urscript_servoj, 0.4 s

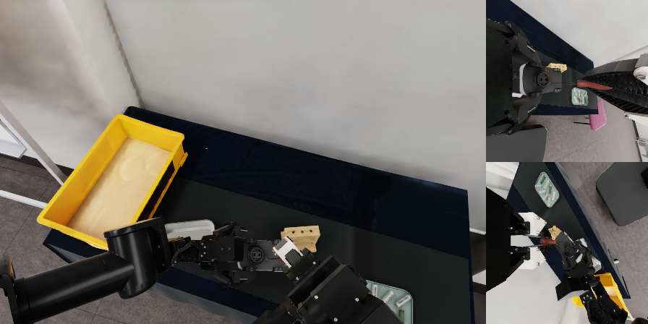R joints -52 -41 84 -127 54 26 76, 439 -5 294, 44 19 -88, 41 83 39, 21. L joints -23 45 -61 -93 14 15 -21, 445 70 192, 38 -63 -68, -93 -29 -24, 76. Camera 179 20 1058, 51 17 -84, 31 -95 0
servoj([-0.9082, -0.7135, 1.4659, -2.2094, 0.9352, 0.4498, 1.3338]) # right
rq_move(191) # right
servoj([-0.3953, 0.7824, -1.0635, -1.6246, 0.2469, 0.2578, -0.3642]) # left
rq_move(20) # left

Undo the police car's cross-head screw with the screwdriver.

servoj([-0.9055, -0.7064, 1.4699, -2.1980, 0.9386, 0.4497, 1.3274]) # right
rq_move(255) # right
rq_move(145) # left
